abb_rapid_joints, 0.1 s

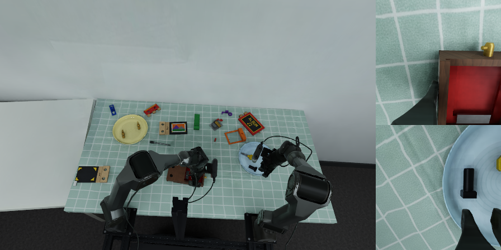R joints -15 91 -43 15 45 -92, 252 -322 62, 8 16 -98, 89 -46 0, 24. L joints -57 117 -73 1 50 36, 204 -16 18, 0 0 -100, -99 10 0, 86. Camera -141 30 1025, 53 1 -85, 6 -100 3
T_ROB_R: MoveAbsJ [-14.7,90.7,-43.0,15.5,45.0,-92.3], vmax, fine, tool0;
T_ROB_R: g_MoveTo 23.6;
T_ROB_L: MoveAbsJ [-56.8,116.5,-73.1,1.1,50.0,35.6], vmax, fine, tool0;
T_ROB_L: g_MoveTo 86.0;

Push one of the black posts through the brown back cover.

T_ROB_R: MoveAbsJ [-14.2,91.7,-42.1,16.1,43.0,-92.8], vmax, fine, tool0;
T_ROB_R: g_MoveTo 23.5;
T_ROB_L: MoveAbsJ [-56.8,115.1,-73.7,1.0,52.0,35.7], vmax, fine, tool0;
T_ROB_L: g_MoveTo 73.9;
